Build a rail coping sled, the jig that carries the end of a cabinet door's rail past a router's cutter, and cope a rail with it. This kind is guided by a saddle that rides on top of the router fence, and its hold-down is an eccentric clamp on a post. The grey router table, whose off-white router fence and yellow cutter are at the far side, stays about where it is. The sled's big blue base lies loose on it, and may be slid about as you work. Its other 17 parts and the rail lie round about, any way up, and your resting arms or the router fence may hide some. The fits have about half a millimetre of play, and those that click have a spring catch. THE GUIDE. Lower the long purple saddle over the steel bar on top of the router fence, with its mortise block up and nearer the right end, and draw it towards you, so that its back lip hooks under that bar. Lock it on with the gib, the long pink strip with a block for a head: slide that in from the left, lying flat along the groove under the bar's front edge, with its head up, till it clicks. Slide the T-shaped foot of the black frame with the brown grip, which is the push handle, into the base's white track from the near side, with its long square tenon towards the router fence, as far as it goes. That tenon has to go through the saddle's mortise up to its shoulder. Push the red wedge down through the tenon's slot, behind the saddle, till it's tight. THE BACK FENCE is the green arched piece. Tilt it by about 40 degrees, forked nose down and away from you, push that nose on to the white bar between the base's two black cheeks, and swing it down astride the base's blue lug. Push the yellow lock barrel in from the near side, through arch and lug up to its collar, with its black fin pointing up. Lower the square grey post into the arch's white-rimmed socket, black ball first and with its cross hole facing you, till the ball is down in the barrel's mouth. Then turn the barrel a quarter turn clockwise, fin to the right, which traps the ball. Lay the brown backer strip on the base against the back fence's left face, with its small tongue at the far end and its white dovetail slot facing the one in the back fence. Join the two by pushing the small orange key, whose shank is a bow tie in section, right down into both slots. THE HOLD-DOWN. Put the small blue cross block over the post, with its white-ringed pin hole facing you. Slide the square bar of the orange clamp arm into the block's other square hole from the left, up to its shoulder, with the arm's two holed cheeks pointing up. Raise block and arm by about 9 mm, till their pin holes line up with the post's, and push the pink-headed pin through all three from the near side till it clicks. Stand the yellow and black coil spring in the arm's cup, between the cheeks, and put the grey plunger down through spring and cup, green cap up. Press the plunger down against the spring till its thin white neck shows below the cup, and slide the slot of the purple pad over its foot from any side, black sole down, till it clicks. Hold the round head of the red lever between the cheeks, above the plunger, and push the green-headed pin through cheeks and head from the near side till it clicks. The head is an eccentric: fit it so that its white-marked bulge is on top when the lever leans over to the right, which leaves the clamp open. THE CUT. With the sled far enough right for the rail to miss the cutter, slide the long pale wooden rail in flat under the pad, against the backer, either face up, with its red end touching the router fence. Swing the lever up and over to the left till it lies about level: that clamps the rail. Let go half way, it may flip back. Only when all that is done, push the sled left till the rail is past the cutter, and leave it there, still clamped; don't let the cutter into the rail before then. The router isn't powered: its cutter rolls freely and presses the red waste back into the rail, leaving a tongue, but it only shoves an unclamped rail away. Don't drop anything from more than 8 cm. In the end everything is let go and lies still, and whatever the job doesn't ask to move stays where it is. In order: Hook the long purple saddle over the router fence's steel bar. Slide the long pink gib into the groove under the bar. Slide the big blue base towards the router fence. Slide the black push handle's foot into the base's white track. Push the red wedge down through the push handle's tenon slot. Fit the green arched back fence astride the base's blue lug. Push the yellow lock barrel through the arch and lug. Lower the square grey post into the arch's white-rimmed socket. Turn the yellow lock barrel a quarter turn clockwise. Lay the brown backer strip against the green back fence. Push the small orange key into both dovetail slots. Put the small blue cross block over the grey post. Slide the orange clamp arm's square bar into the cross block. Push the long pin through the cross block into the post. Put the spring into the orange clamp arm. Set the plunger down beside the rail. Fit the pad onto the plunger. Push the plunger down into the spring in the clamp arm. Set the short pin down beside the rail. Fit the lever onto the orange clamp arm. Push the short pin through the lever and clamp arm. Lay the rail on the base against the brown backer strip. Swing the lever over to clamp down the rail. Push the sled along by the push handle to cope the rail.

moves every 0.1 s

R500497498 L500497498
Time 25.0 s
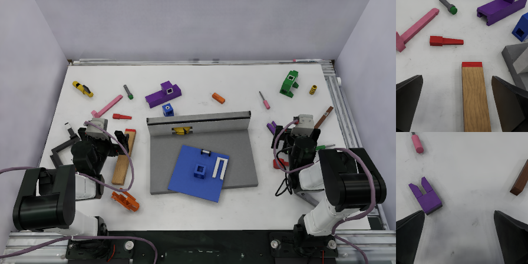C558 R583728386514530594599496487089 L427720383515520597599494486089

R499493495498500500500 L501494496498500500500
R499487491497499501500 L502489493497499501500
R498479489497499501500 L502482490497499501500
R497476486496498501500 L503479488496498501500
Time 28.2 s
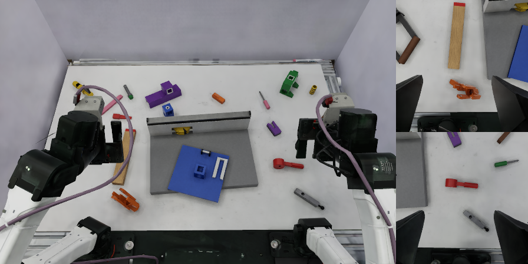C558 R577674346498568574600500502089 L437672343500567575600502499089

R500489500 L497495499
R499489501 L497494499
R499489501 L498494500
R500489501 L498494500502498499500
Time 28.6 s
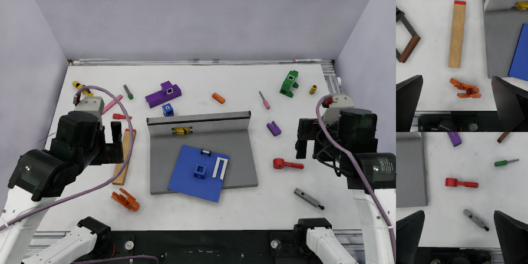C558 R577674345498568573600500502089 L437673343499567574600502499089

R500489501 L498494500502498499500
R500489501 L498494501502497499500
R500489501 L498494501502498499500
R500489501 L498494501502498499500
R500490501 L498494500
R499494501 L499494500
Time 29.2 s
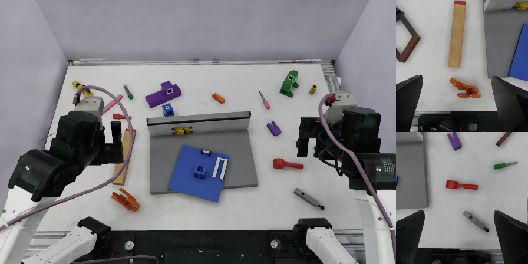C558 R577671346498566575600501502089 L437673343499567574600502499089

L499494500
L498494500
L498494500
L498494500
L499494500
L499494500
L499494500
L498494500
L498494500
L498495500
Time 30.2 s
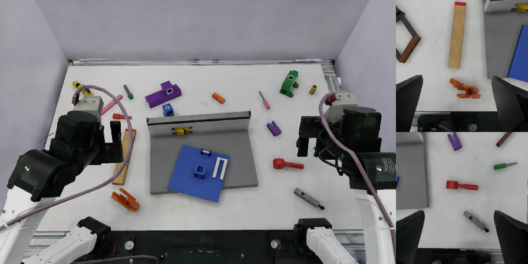C558 R577671346498566575600501502089 L437672343499567575600502500089

L499496500
L499496500
R499501509500500500460 L499497510501499500460
R498501519501500500460 L499497520502499500460
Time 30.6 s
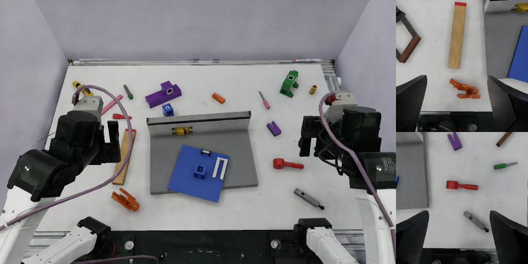C558 R577671346498567574600501502064 L436672344498567574600502500065

R497502533501500500460 L501498534502499500460
R495501545504500500479 L504498546504500499478
R495497544505500500483 L506496544505502498483
R495494547508501500493 L507494547507503498494
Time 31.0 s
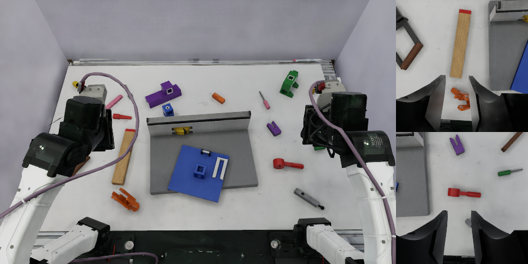C558 R575676357497571571600501504030 L436675354495569572600504504031

R495492548508501500500 L507492549507504498500
R495489551510501500500 L506490552508503498500
R495490555510501500500 L506491556508503498500
R495492555509502500500 L506491556509503498500
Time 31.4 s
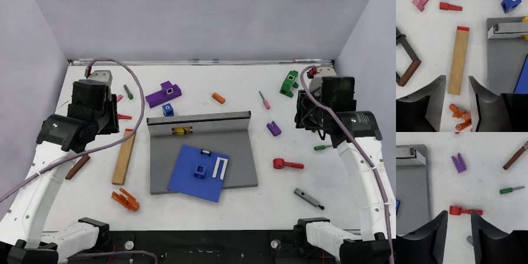C558 R574676370496569572600501504030 L437677367495568573600504503030

R496492551509502500500 L505490552509503498500
R495491551509502500500 L505488553509503498500
R495490552509501500500 L505488554509503498500
R496490544509501500500 L504489547508503498500
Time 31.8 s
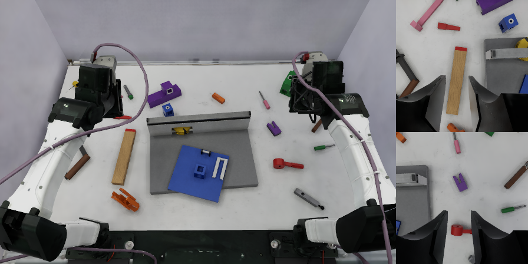C558 R572677384497567574600501503030 L438677381495566575600504503030

R496491545508501500500 L503491547508503498500
R495492545508501500500 L503490548508503499500
R496490537508501500500 L502488539508502499500
R496493537507501500500 L503489540507502499500
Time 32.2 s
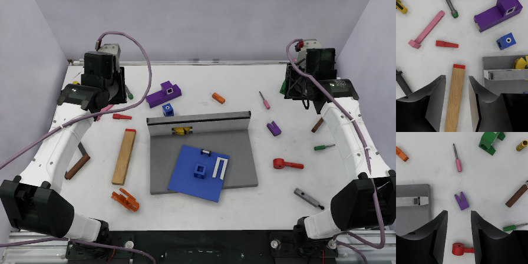C558 R571678396496565576600501504030 L438678393496564576600504503030

R496494535507501500500 L502491538507502499500
R497490530507502500500 L501489532507502498500
R497492531506502500500 L500492533506502498500
R497493527505501499500 L500492530505502499500
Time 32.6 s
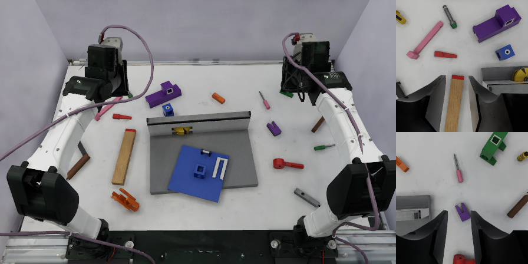C558 R570678404497564577600501503030 L439678400496563578600503503030

R498491525506501499500 L501489528506502499500
R498494522505501499500 L501491526506502499500
R498495519505501500500 L500493522505502499500
R498493519505501500500 L499491522505502499500
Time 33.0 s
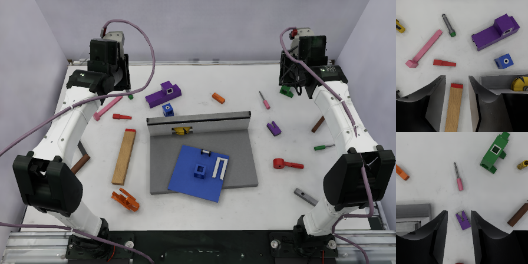C558 R569678409497563578600501503030 L439678406496562578600503502030

R498493516505501500500 L499491519505502499500
R498493514505501500500 L499492517505502499500
R498493514504501500500 L499492516505502499500
R498493515505501500500 L499491517505501499500
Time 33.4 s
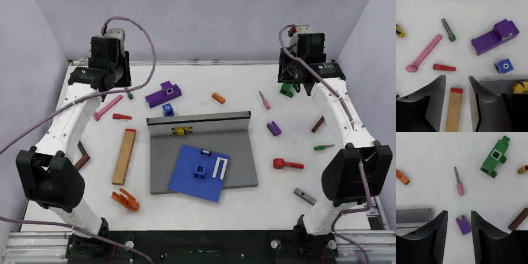C558 R569678412497562578600501503030 L439678409496561579600503502030

R498493513504501500500 L499491516505501499500
R498495511504501499500 L499492515504501499500
R498494511504501499500 L499492515504501499500
R499494509504501499500 L498492513504501499500
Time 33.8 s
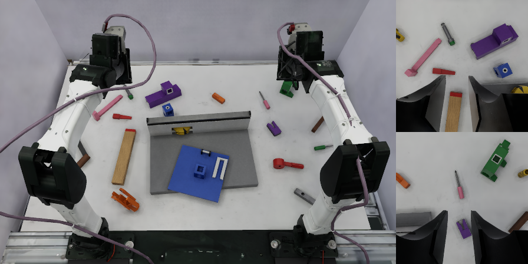C558 R568678414497562579600501503030 L440678411496561579600503502030

R499494508504501500500 L498493510504501499500
R500494506504501500500 L498494508503501499500
R500494506504501500500 L497493508504501499500
R500494506504501500500 L497493508504501499500
R500494506503501500500 L498493508504501499500
R500494506503501500500 L498493508503501499500
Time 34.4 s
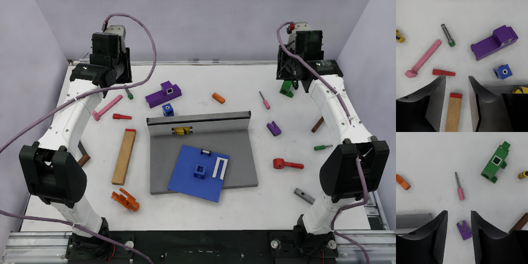C558 R568678415497561579600501503030 L440678412496561579600503503030

R500495505 L498493507503502499500
R500496504 L498494507503502499500
R500496503 L498494507503502499500
R500496503 L498494507503501499500
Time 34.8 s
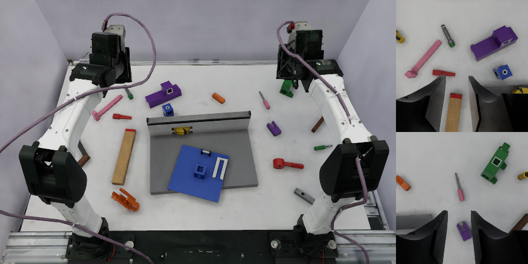C558 R568678415497561579600501503030 L440678412496560580600503502030

R500496503 L498494507503501499500
R500496503 L498494507503501499500
R500496503 L498494507503501499500
R500496503 L498495507503501499500
R500497503 L498494507503501499500
R500498502 L499495506503501499500
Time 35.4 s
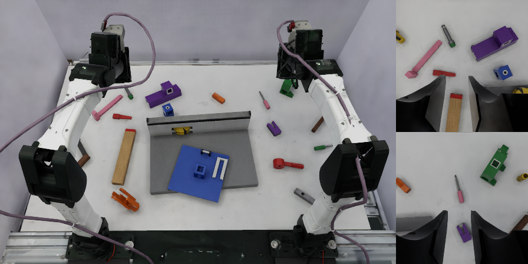C558 R568677416497560580600501503030 L439678412496560580600503503030

L500494506503502499500
L500495506503502500500
L500495506503501500500
L500495506503501500500
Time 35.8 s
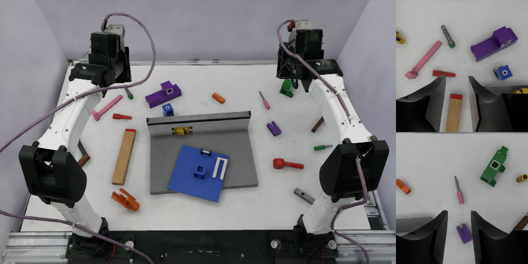C558 R568677416498559580600501502030 L439677413497560580600502502030

L499495505
L500495505
L499496505
L499496505
L503499510501505499500
L507502515500508499500
L513508524498514499500
L518514527496518499500
L522521529495523499540
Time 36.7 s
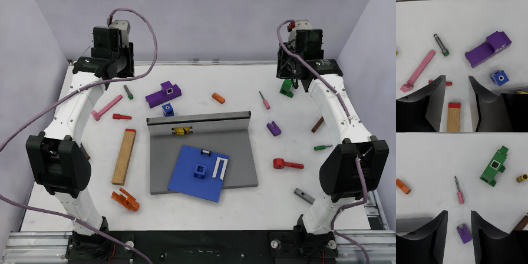C558 R568677416498559580600501502030 L443680420506561579600502492036

L525526528493527498540
L526529526493529497537
L526529524494530496511
L526531520495531495507
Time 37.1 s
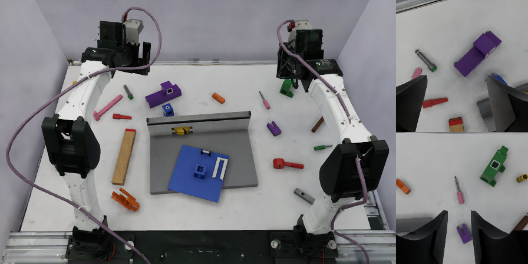C558 R568677416498559580600501502030 L449689431525565572595498469078

L527531517496532494500
L526530515497532493500
L526531513498531492500
L524530508498530491500
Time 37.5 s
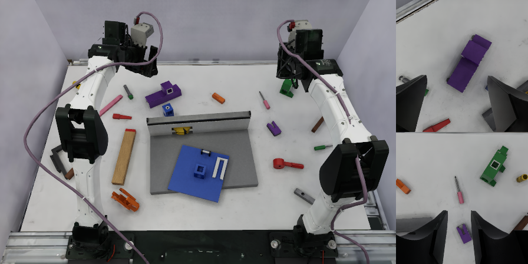C558 R568677416498559580600501502030 L456699438545565561583493445079

L523529505499529490500
L520526502500527489500
L518524499500525488500
L516521497500523488500
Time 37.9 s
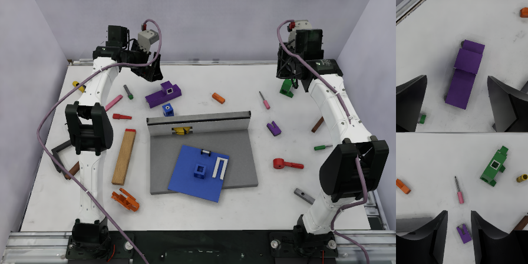C558 R568677416498559580600501502030 L461709442562561549569487429079

L515519496501521488500
L513516494501519489500
L512515492501518489500
L510511493501516490500
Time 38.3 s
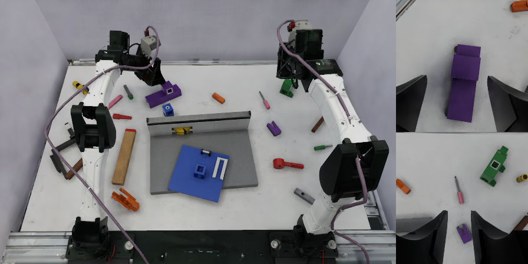C558 R568677416498559580600501502030 L464715443573555540557484419079

L509510493501514490500
L507506491499511492500
L507506490498508493500
L507503492498506494500
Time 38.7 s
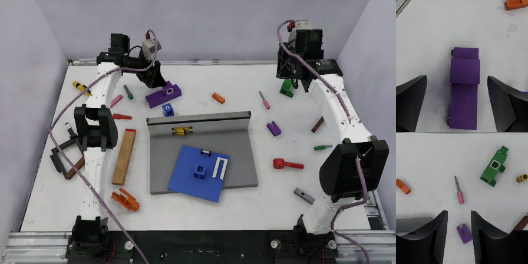C558 R568677416498559580600501502030 L465718443578552536550483415079

L508505492498504495500
L507505493498504496500
L508506493498504496500
L509498495500504496500
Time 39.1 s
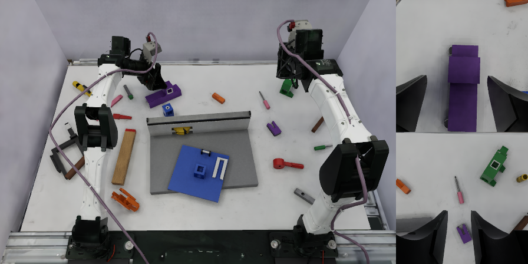C558 R568677416498559580600501502030 L465721442578552535550482415079

L509497496500504496500
L509497495500504496500
L508497495500503496500
L508497495500503496500
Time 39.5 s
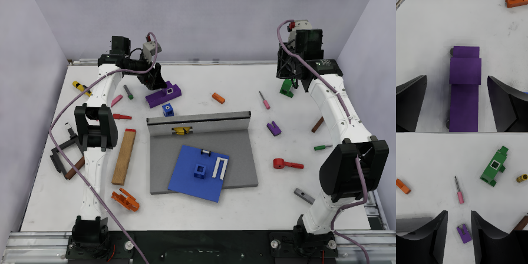C558 R568677416498559580600501502030 L465721443578552535550482415079

L508497494499503496500
L508492494500504496500
L507490495500503496500
L507490495500503496500
L508490494500504496500
L508490494500504496500
L508490494500504496500
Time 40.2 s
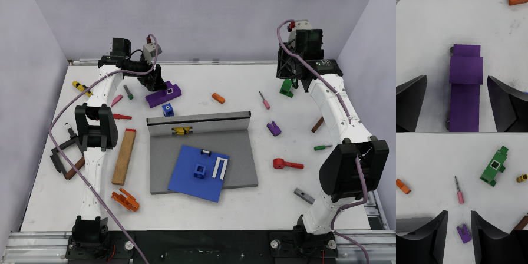C558 R568677416498559580600501502030 L465722443578552535550482415079

L508490494500503496500
L508491494500503496500
L507492494500503496500
L506492494500503496500
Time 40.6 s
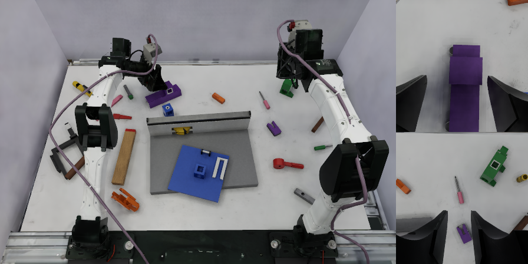C558 R568677416498559580600501502030 L466722443579551534549481415079

L506490495500503497500
L506489495500503497500
L505489495500503497500
L505491495500502497500
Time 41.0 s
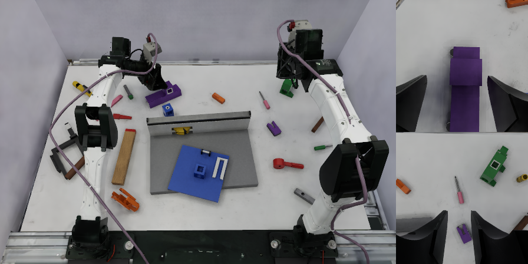C558 R568677416498559580600501502030 L466721443579551535549482415079

L505494493498502497500
L505495493498503497500
L505494494499503497500
L505493494499502497500
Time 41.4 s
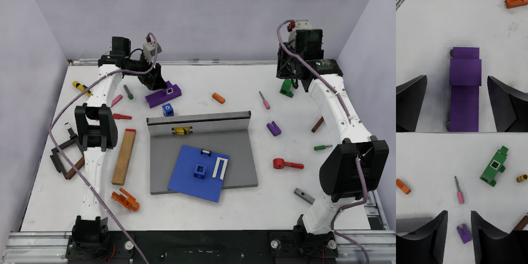C558 R568677416498559580600501502030 L466721443579550535549482415079

L506496493498502497500
L505497493498502497500
L505495494499502497500
L505494494499502497500
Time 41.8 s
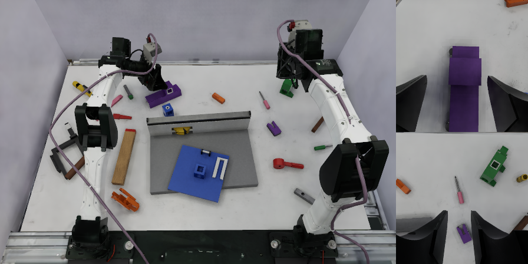C558 R568677416498559580600501502030 L466722443579551534549482415079

L505493495499502497500
L505492495500502497500
L505491495500502497500
L510497496500503497488
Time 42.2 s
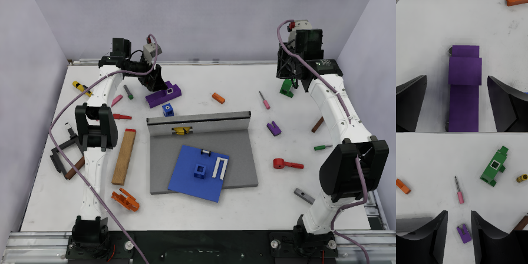C558 R568677416498559580600501502030 L466722442579551534549481415077

L514501496499503497488
L518506497499503497491
L519510498499502497500
L517512498499502498500
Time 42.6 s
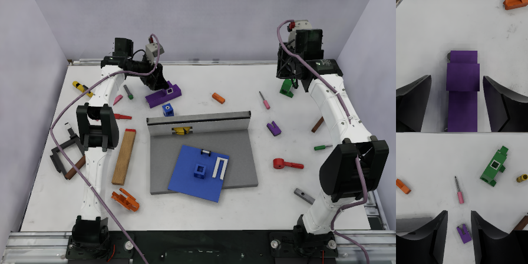C558 R568677416498559580600501502030 L469722443580550534548482414067

L515516497498502498500
L511516498498501498500
L509518498497501498500
L507518497496500499500
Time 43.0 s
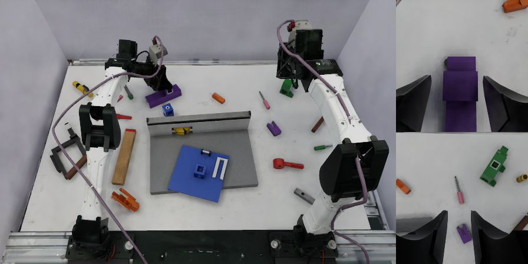C558 R568677416498559580600501502030 L471724443580549534547483414067

L508517497496501499500
L509517497497501499500
L509516498
L508514498
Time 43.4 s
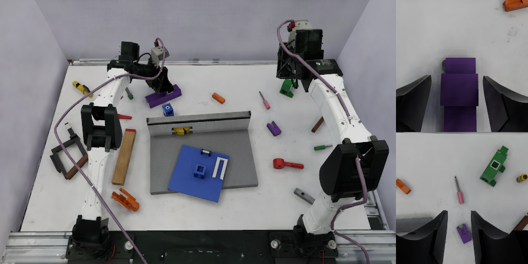C558 R568677416498559580600501502030 L473726443581549533547482413067

L507513498
L506514497
L504514496497500499500
L503515496496500499500
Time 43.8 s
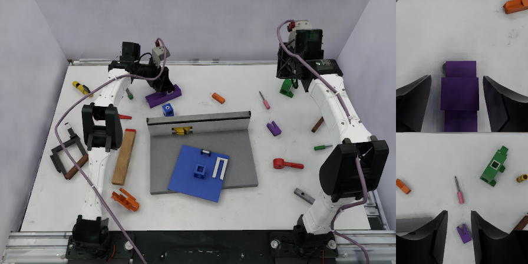C558 R568677416498559580600501502030 L473727444581549533547482413067

L503513496496500500500
L503509497497500500500
L503509497
L503508497
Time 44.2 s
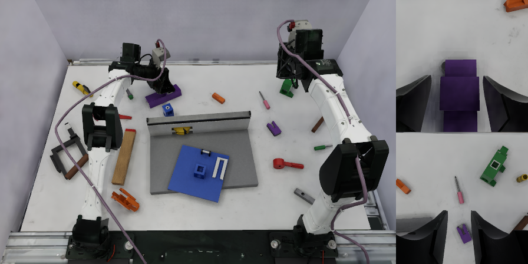C558 R568677416498559580600501502030 L473728443581549533547482413067

L503508497
L503508497
L503508497
L503508497
L503508497
L503508497
L503508497
L503508497
L503508497
L503508497
L502507497
L501504498
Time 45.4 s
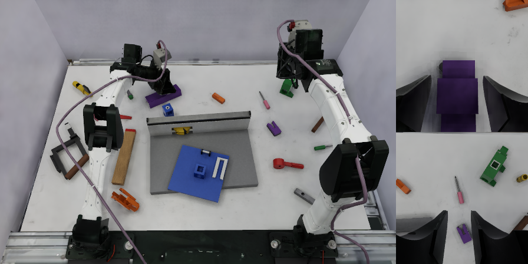C558 R568677416498559580600501502030 L474729443581549532546481414067

L499503499
L499503499
L499503499
L499503499
L499503499
L499503499
L499503499499500500460
L499503499499500500460
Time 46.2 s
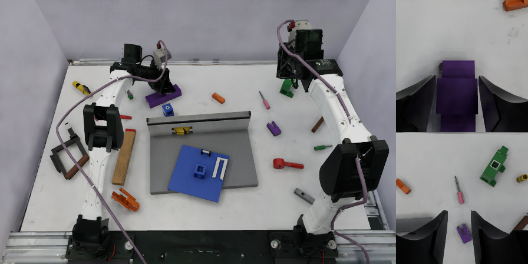C558 R568677416498559580600501502030 L475729443581549532546480414051

L499503499499500500460
L499503499499500500460
L499503499499500500460
L499503499499500500460
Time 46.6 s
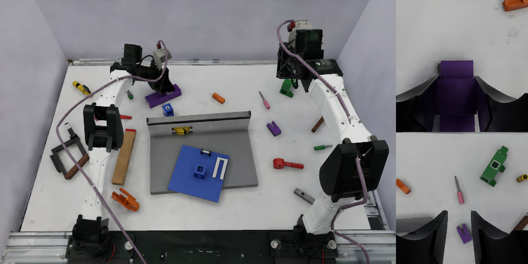C558 R568677416498559580600501502030 L475729443581549532546480414045

L499503499
L499503499
L499502499
L499502499
L499502499
L500502499
L500502499
L500502499
L500502499
L500502499
L500502499
L500502499
L500502499
L500502499
L500502499
L499502499
L500502499
L500502499
L500502499
L499502499
L500502499
L500502499
L500502499
L500502499
L500502499
R504503491499499499500 L500493499
R507505483497498498500 L500484499
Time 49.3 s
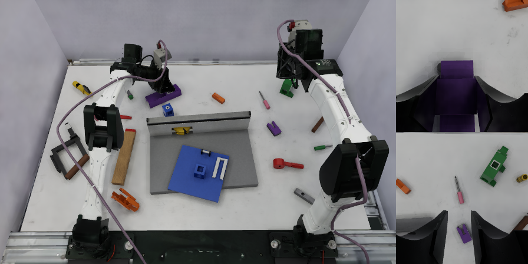C558 R568678416498560580600501502030 L475729443581549532546480414045

R512510469495497497500 L500477498
R516510458494496497500 L500471498
R516504459495496497500 L500469498
R519502458495496497500 L507465494503501500490
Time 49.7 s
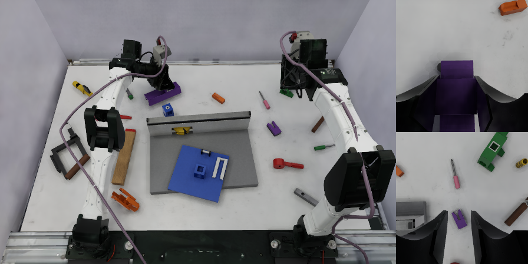C558 R571681407497564577600499505030 L474725443581550531546479414045

R518506457494496497500 L514465487503503500490
R517514455492495498500 L518463484503504501490
R517515454492495498500 L526443482507505500490
R516513456493495499500 L531428481510506500490
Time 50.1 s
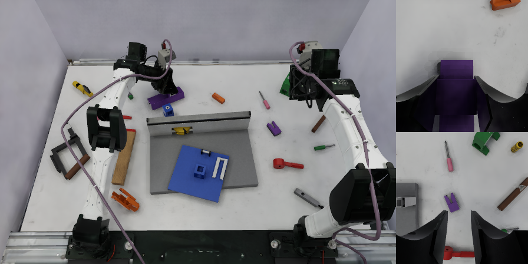C558 R577683397496567574600497508030 L479727438581553526544475414045

R510510467494495499500 L523432485510505499490
R509510468494495499500 L522429486512505499490
R509511468494495500500 L521434484511505499490
R511516462493495500500 L524437478510505500490
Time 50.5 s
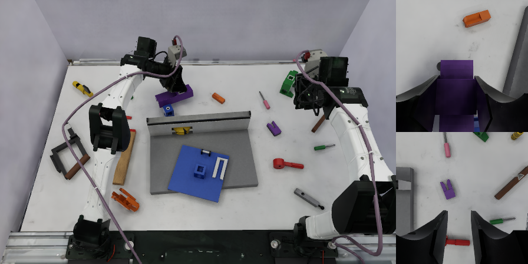C558 R580685389495570571599497511030 L488718433582553523539478411045

R512514460493496500500 L527436476511506500490
R510512462494495500500 L530435474511507500490
R508512465495495501500 L534433473512508499490
R508514466494495501500 L533435472512508499490
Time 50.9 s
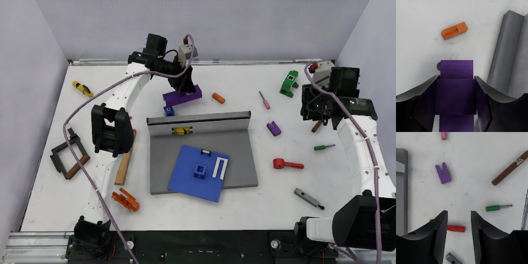C558 R584686380493572569599497513030 L498710426582553519534481408045

R507514467494495501500 L531438472512507499490
R506513469494495501500 L530440471512507499490
R505512470495495502500 L529442472512507499490
R504512471495495502500 L530446471512507499490
